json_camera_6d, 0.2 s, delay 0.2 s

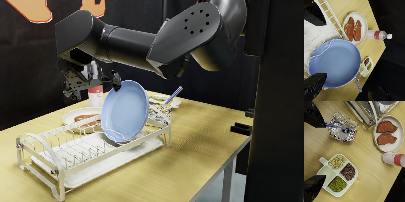R 95 -111 1313, -41 85 34, 0 -37 93, 105. L -161 -23 960, 12 34 93, 97 -23 -5, 105. Camera 522, 0 -94 -34
{"right": {"position": [0.095, -0.111, 1.313], "rotation": [-0.911, -0.382, -0.154, -0.002, -0.370, 0.929], "gripper": 0.105}, "left": {"position": [-0.161, -0.023, 0.960], "rotation": [-0.197, -0.914, 0.355, 0.973, -0.228, -0.046], "gripper": 0.105}}

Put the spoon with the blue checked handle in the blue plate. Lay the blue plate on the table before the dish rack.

{"right": {"position": [0.099, -0.103, 1.233], "rotation": [-0.977, -0.063, -0.203, -0.173, -0.321, 0.931], "gripper": 0.105}, "left": {"position": [-0.095, -0.016, 0.941], "rotation": [-0.110, -0.908, 0.404, 0.937, -0.230, -0.264], "gripper": 0.105}}
